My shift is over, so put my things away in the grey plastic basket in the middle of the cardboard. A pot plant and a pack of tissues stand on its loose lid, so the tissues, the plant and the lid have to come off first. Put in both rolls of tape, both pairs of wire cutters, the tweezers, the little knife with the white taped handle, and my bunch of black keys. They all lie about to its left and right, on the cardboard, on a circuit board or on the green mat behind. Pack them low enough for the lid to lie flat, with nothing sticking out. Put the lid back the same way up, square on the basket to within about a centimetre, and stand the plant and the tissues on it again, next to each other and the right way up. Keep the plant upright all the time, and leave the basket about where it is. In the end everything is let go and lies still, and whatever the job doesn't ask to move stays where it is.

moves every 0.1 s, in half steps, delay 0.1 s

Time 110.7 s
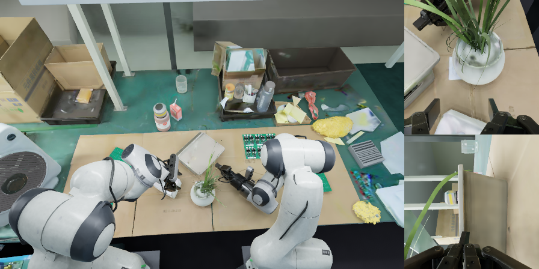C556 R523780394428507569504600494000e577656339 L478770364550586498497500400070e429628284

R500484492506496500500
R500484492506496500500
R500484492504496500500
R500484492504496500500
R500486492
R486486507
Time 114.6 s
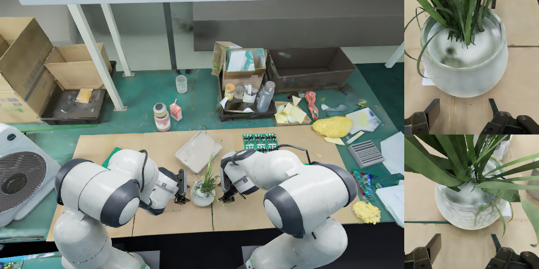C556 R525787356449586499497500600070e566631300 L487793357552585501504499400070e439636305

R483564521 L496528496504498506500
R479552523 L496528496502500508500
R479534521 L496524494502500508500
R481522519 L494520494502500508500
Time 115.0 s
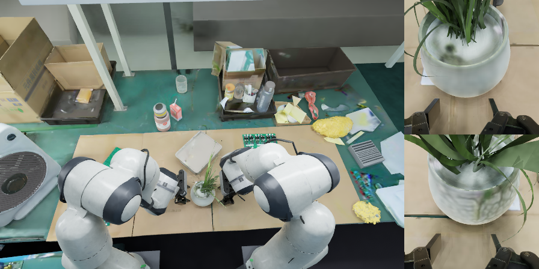C556 R525796355450587497496500600070e562635309 L487795357553585501504499400070e440637306

R483514519 L494518494504500508500
R483510517 L494516494504500508500
R485510517 L494514494504500506500
R485510515 L494514492504500506500
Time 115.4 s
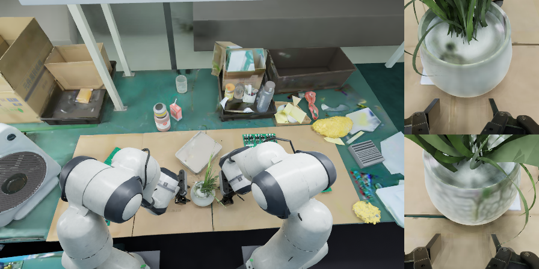C556 R525797356450587497495501600070e561635310 L487796357552585501504499400070e440637307

R485510515 L494514492502500506500
R485510515 L494514492502500506500
R485510515 L494514492502500506500
R485510515 L494514492502500506500
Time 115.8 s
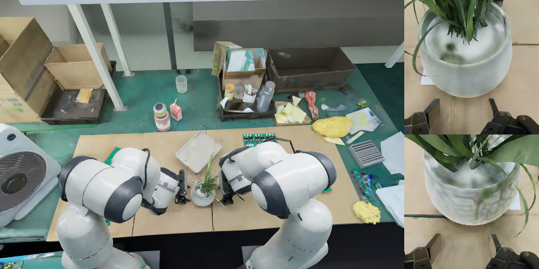C556 R525797356450587497496500600070e561636310 L487796357552585501504499400070e440638307

R487510513 L494514492502500506500
R490510507 L494514492502500506500
R494508504 L494514492502500506500
R498506502 L494512492502500506500
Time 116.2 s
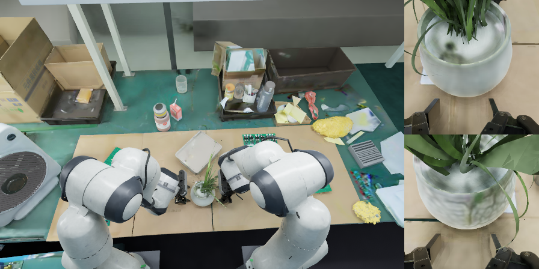C556 R523797358450586498496500600070e560636312 L487796357552585501504499400070e440638307

L496508494
L498504498
hold
hold
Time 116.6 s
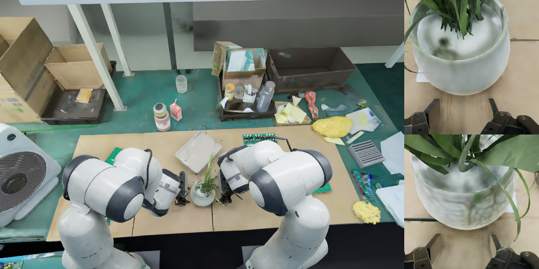C556 R523798358450587498496500600070e560637312 L487797356550586501504499400070e441638308

hold
R488502499 L510502503
R478504499 L522504501
R470506498 L532506502
R466506498 L536508502
R466508498 L534508502
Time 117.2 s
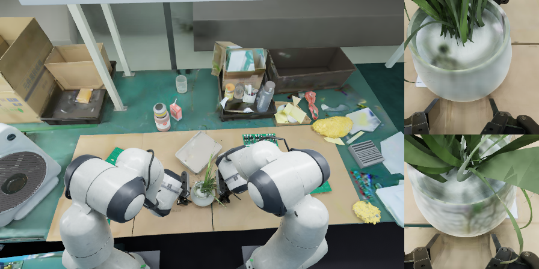C556 R520798358450586499496499600070e559637313 L490797356550586502504500400070e442639308

R466508498 L532508504
R474478499 L526478501
R476448497 L526448501
R474410497 L528410501
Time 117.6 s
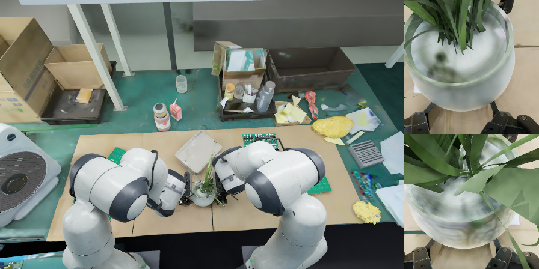C556 R518799358451587499496499600070e557637312 L492798356549587502504500400070e443639308

R472372497 L530372502
R470342490500500506500 L528344495500502494500
R469324482499500510500 L527326487502502492500
R470328494497500512500 L530332500501502490500
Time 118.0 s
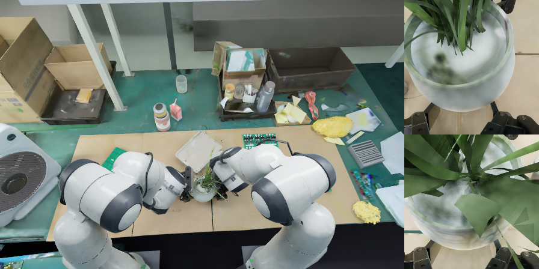C556 R518789361455589499496499600070e561633305 L492788360546589503505501400070e440635301

R471342511495500514500 L531344514499502490500
R474380543493500514500 L534384548495502490500
R476418571493500512500 L536422574495504490500
R477448593491498510500 L537454596492504492500
